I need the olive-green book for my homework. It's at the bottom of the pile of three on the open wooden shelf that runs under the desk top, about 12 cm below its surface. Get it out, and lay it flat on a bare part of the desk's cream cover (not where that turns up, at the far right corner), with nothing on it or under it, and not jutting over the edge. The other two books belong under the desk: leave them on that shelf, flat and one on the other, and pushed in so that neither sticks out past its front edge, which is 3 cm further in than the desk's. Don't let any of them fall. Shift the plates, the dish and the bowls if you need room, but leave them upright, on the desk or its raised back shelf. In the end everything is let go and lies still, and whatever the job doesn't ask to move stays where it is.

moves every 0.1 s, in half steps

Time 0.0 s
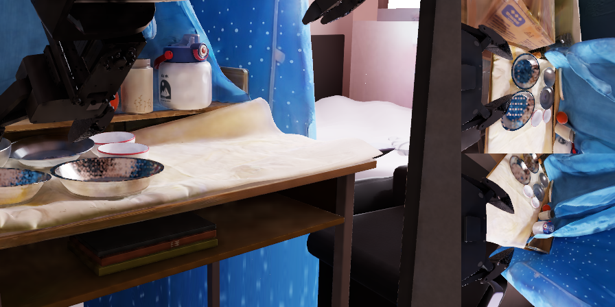C513 R537506531429560537547501588093e626462433 L439541423449560562577500563093e524465323

R508518477493506507500 L524500498503506500489
R515534453483512514500 L548502497504512501489
R519542449480512512500e502448452 L554512494501512499491e477464464
R518538450482510513492e511440463 L555512495501510499486e470466462
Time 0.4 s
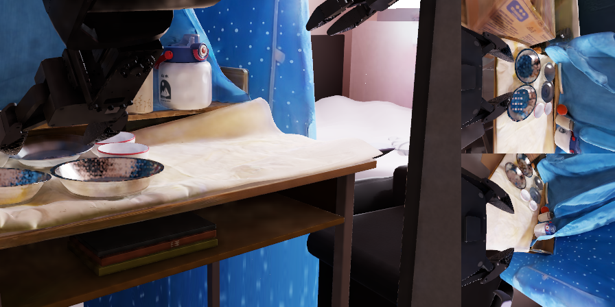C513 R539510524426556537552513584092e625456425 L447540423453557567581499558081e523460319

R523548442479512513492 L559506496503514500489
R522544449480512512494 L556510494501512499492
R519542449482512513494e514446489 L554510494503512500486
R521544445480512514500e515446493 L558508498506514500489
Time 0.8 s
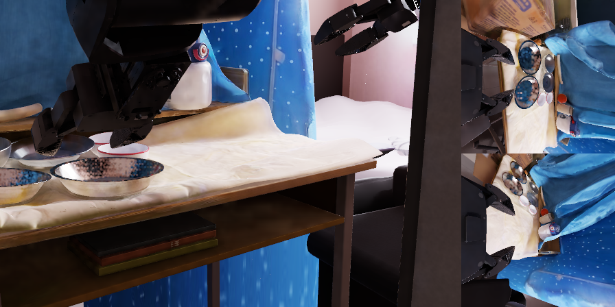C513 R543517514423552537557529577084e626446419 L457541423458554573586498550067e521455316

R522548443479510510500 L554512494501512499492e489482486
R518542447482510513495 L551516497503512500487e486490489
R518540445482512516495e504474496 L555518504504514501489
R519542449480512512500e511474506 L551522499503512500492
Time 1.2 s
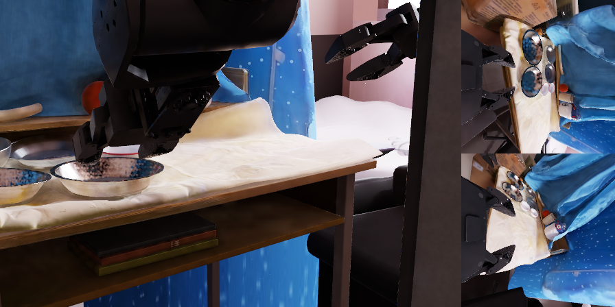C513 R546525504421549537559544568079e626441417 L468543423465552578591498542053e519453314

R519542446480510512495 L547520506504512499487
R518542445482512516500 L548528511506516500489
R518540450482512513500e506492506 L543526511504514501492
R514542452482512513495e513498515 L540532511503512500488
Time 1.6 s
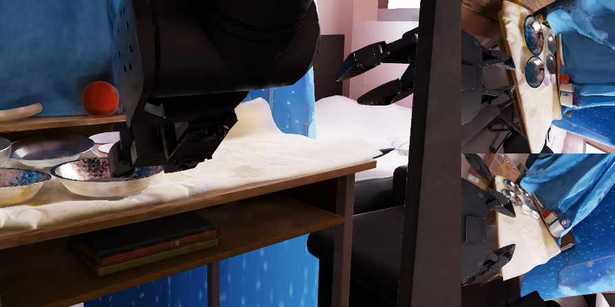C513 R550533494419545538559558557074e627439417 L476548426472549583594497533041e517456315

R512550448479512516500 L544536518506514500490
R508544455482510513500 L534532514503512500493
R504542465485510513500e506522517 L531536517503512500490
R501552462480514517500e509530525 L536540524506514503492
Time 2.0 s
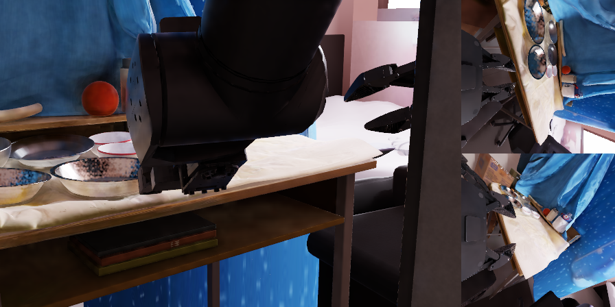C513 R552542486418541540556571543071e627443419 L484555429480546587597497524029e516463318

R500548463482508513500 L527536518504512501494
R494548469485508513495 L526536519503512500491
R493556473482512516495 L530542524504512501492
R491548477485512513500e503540528 L526536519504510501495
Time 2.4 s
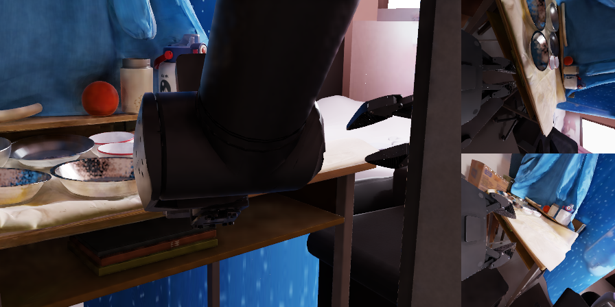C513 R551552481417537542551581529067e625451421 L490562434487543589599497516020e513471322

R487550485486510514500e506544540 L526536519503510500491
R481564476480508517500 L529540522504512501492
R481556482485508513500 L526534519504510501494
R481554488485510513500 L524536521503512500494
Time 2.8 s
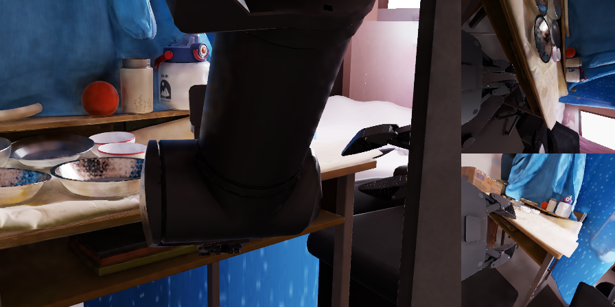C513 R549563477417534544544588516067e623461426 L495569437494540591600498508011e511478328

R480562486482514516500e478560531 L529540525506514500500
R480556489485512513500e482554538 L523536525504510501500
R474556486483506514495 L524538527503510500495
R473556493483508514495 L523534531504512501500
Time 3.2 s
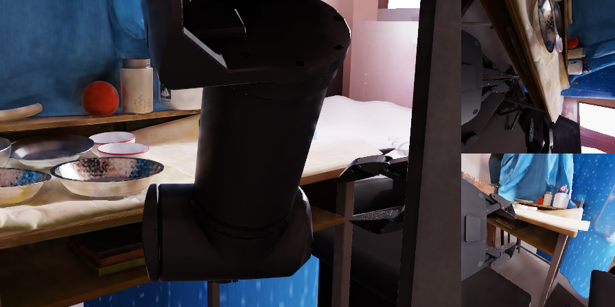C513 R545575475417530547535594501064e618472431 L500576443502537593600499499001e508485335

R475552497485510513500 L519534529504512501500e468536541
R484528499493506507500e483532528 L509518517503506500500e473520522
R483520503494504506500e493524533 L507514513500506500500
R476520499492502509500 L509516514500506500500
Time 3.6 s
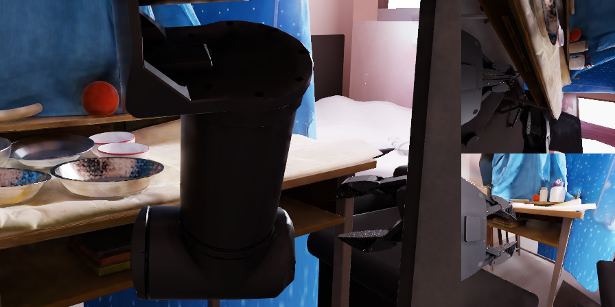C513 R542582476418529549529595493062e613479436 L502581447506536593600499494000e504490341

R476520502493504507500 L506514520503506500500
R483516506494504506500 L506510517
R486512503494502506500e493516524 L504510513500504500500
R489510503496502504500e497514525 L507508510e482508510
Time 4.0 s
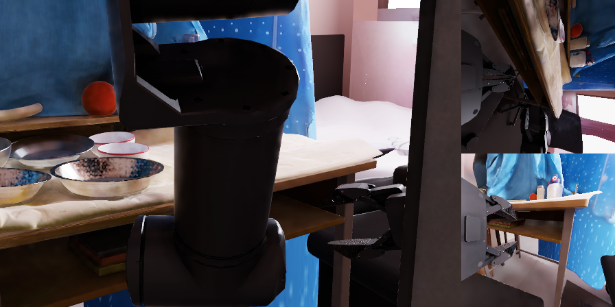C513 R539585477418527551525596489062e610483439 L503582449509535593600499491000e503492345

R489508497 L504506510e480508512
R490508499497500503500 L507506504501504501500
R493508502497502503500 L504506504
R492506503 L501508504
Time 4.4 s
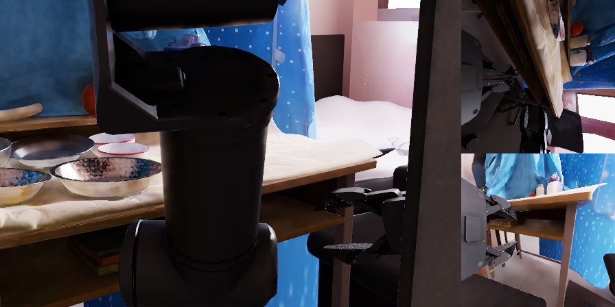C513 R538587477418527551523596487062e608485441 L503584451510535593599500490000e500493347

R493506502497502503500e497508520 L503504508501502499500
R494504500e502506518 L503502506
R493500493
hold
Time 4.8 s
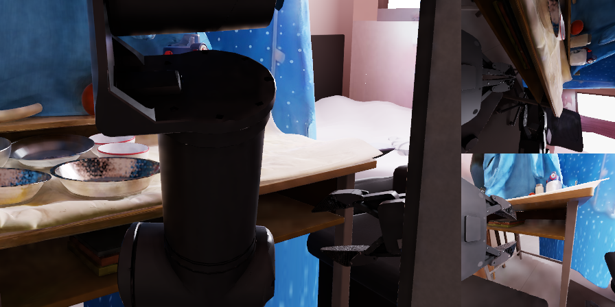C513 R537587477418527551522596485062e607486443 L504584452511534593599500489000e499494349

hold
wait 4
R473508490 L477502503500488500500
R446516481 L453504508501476501500
R450512482 L465504505501482501500
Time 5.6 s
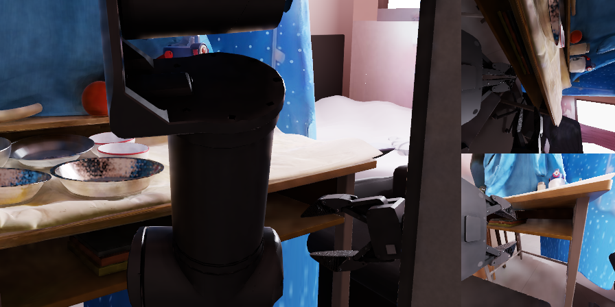C513 R531589475418527551522596485062e603488442 L499584453502533594600500498000e501495350

R452512484501498501500 L465506505500480500500
R446518481e456524508 L448506508501472501500
R450510482e466520512 L463504506501482501500e492506514
R452508481 L466506506500484500500e487506513
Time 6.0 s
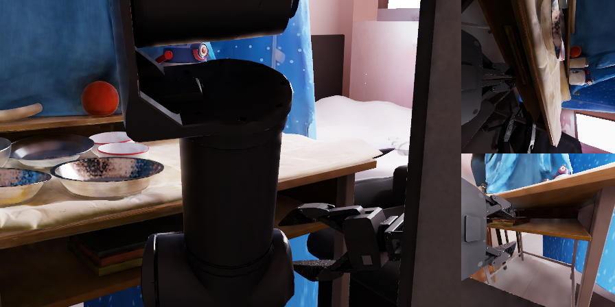C513 R522592472418526551522596486062e596492443 L490585454487532594599500514000e502496354

R454514481499496501500 L466504506501482501500
R450510482 L469504506503482500500
R470506493 L482504504500490500500
R476504493 L479504502500492500500
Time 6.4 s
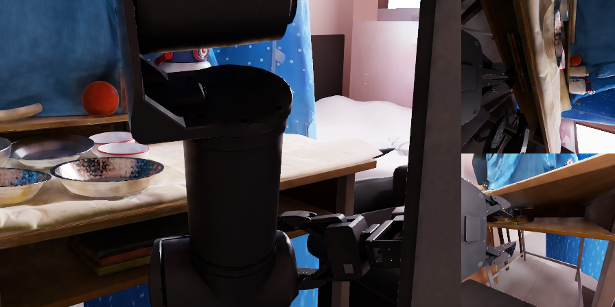C513 R515594469417526549522596486062e590494443 L485586455478531592597500523000e502497357

R477506492 L479500502500490500500e489504506
R473504490e472512512 L479502502500490500500e486504506
R479504493e475510514 L490500504501496501500
R477502489 L490502502500494500500
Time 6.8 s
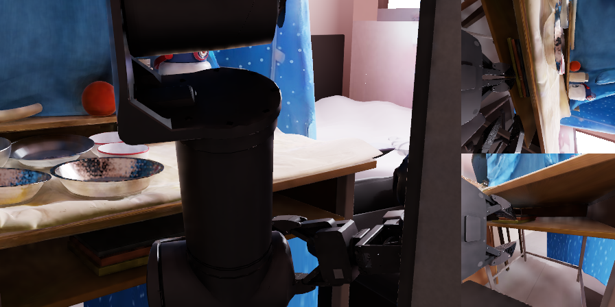C513 R511595467417526549522597486062e586495444 L482586455472531591596500529000e500498359

R486502495 L492502500
R487502496 L490502502500496500500
R489502497 L490502502499494501500
R489500497 L490500502500494500500e486504506
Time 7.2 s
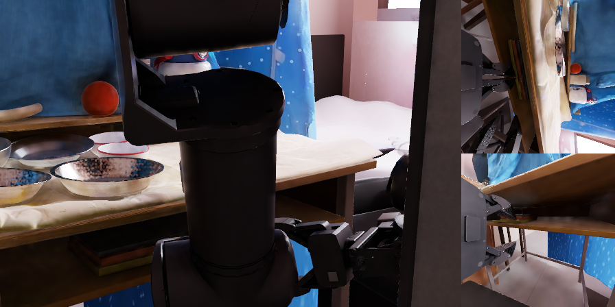C513 R509595467417526549522597486062e583496444 L480586455470531590595500532000e501498359

R489500497e482506510 L490500502501496501500e482504507
R491502497501500501500e485506513
R489498494
R496500499
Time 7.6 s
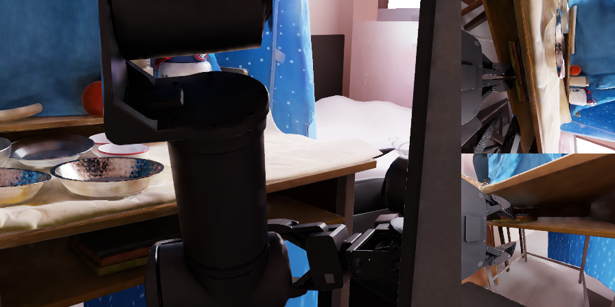C513 R508596466417525549522597487062e581497446 L479586455468531590594500534000e498498361

hold
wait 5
R494500506 L490498510504500499500
R492502511 L480496523510500498500
R489502514 L474498533508498500500
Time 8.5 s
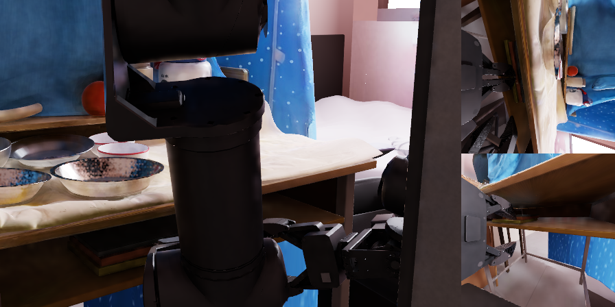C513 R507595467417525549521597487062e580497446 L478585457468527591594498533000e498499366

R492504517 L471504536
R492504517 L471502536
R492504517 L468500536501498499500
R493506518 L468498539e484502554
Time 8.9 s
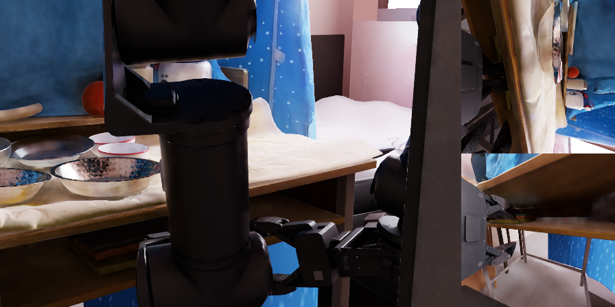C513 R504596470417525549521597487062e579498448 L472586465467526591594497535000e496500375

R493506518e495504520 L468498539503498500500e484502562
R493504518e495504523 L486500526e492500551
R485500510 L500500511
R486500511 L497502472499504499500
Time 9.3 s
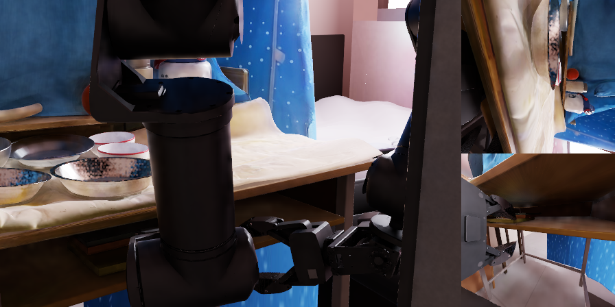C513 R502597473417525549521597487062e578498451 L469585469468525591594496534000e493501381

R492502514 L488500441
R496502510 L489502442497504500500
R496504510 L482498452499508499500
R494504511 L467498451499512496500
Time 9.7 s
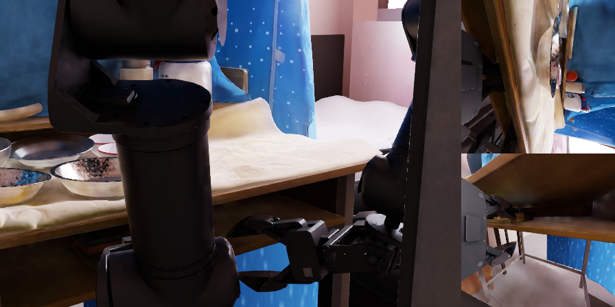C513 R501597475417525549521597487062e577499452 L465585459472526593595495530000e489500367

R496502510 L465502452497508497500
R496502510 L465502455496510499500
R493504513 L463500452497514497500
R496504513 L461500457497510500500
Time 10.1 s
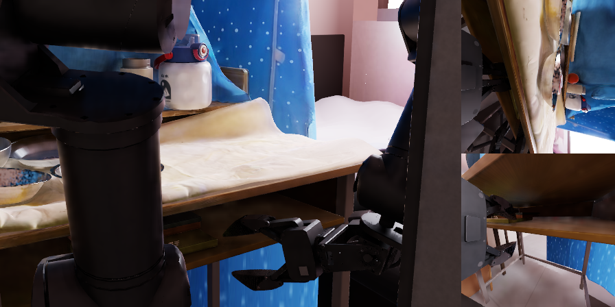C513 R500597477417525549521597487062e576499453 L458586449480529594597494522000e483498359

R496504510 L466500466497510500500
R496504510e493502516 L469500472499514499500
R496502510e495502517 L463502472499512499500
R490498502 L469502478499508499500
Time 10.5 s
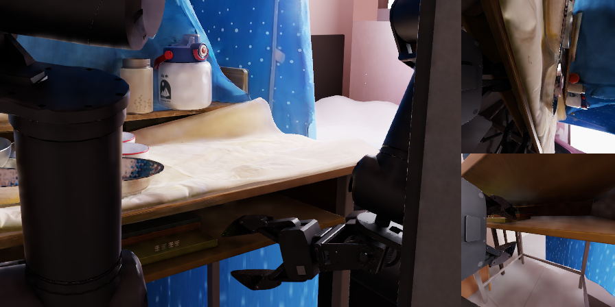C513 R499598478417526550522597486062e574499455 L453586444489530595599492513000e478497358

R494498503 L477500483
R497500506 L482504493499504501500
R499502504 L486510503499506501500
R499502504 L486508509499504501500
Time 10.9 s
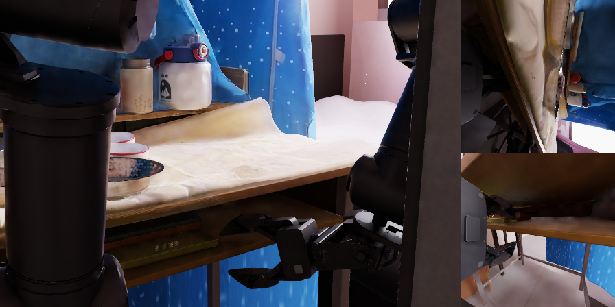C513 R498598479417525549521597487062e574499455 L450587443493530595599493509000e477497361

R499502504 L489506509500504500500
R499502504 L493508504
R499502504 L490508507497502500500e505506532
R499502504 L492508506e500504528
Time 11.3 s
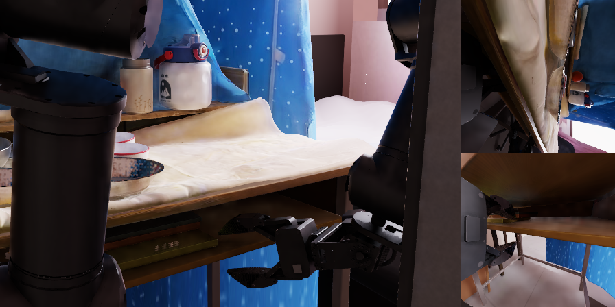C513 R498598480417525549521597487062e574499456 L449588445495531595599493508000e477498367

R499502504 L487502502e503506542
L507508501499506501500e508506535
L526508505499512501500e510504518
L518506504500508500500
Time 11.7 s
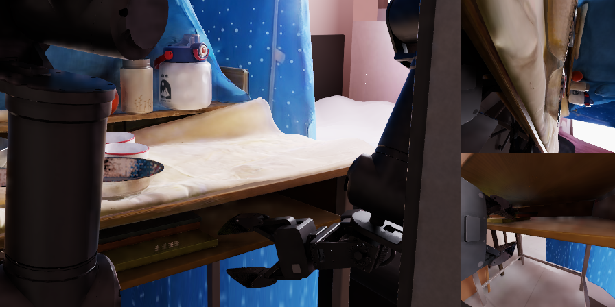C513 R498598480417525549521597487062e574499456 L449588446497531595600493505000e477499372

L494502497
L494502497e500498489
Le498498487
L496500499
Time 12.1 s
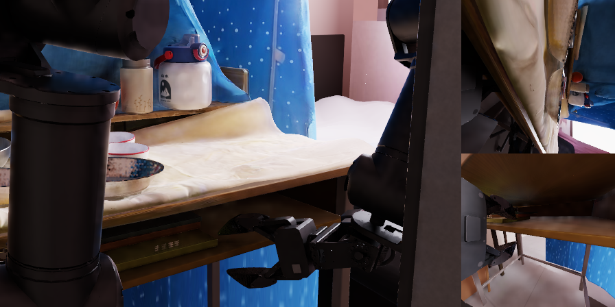C513 R498598480417525549521597487062e574499456 L448589445496531595600493506000e477499372

hold
Le501500490
Le498498487
Le498498487
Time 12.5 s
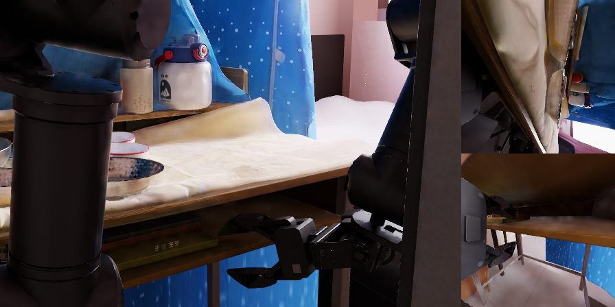C513 R498598480417525549521597487062e574499456 L448589445496531595600493506000e477499373

Le498498487
Le500498486
Le500498486
Le500498486
Le500498486
R489500489 L513500507
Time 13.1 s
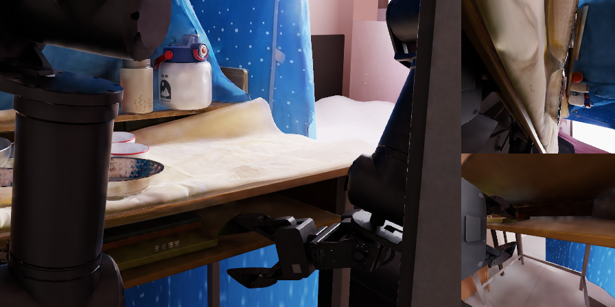C513 R498598480417525549522597487062e573499456 L449589446496531595600493506000e478499373

R476498479 L524500515
R467496474 L531498519
R467496474 L531498519e470488442
R500498475 L550500509e465484424
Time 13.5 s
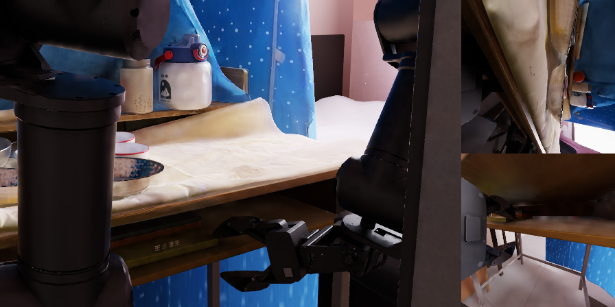C513 R495599478418526551523597487062e569499453 L451590447492532594599495510000e477499369

R525494469 L572490503503506497500e484488448
R545494465499494504500 L595494500501510496500e500494466
R548494465497494503500 L595492500501510496500
R545496465 L593492499504510496500
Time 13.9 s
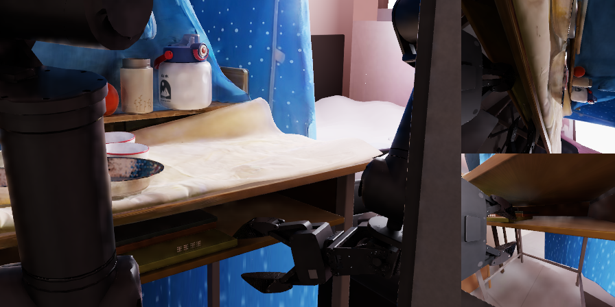C513 R505599476418526551522597487062e576499453 L461589445493533594599495510000e476497361

R546496464e525496494 L593492499504508496500e524504493
R545496465 L593494499503506497500
R542494466 L592494497504508496500
R543494464 L593494496503508494500
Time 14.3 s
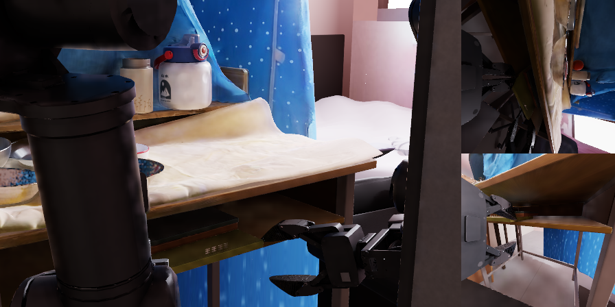C513 R517599473418526551523597487062e582498453 L472589443492532594599495510000e480498360

R546496467 L595496497501508496500e525500491
R528496471 L578494500501510496500
R507496476 L557494505503508494500
R513494498 L517492494504508496500
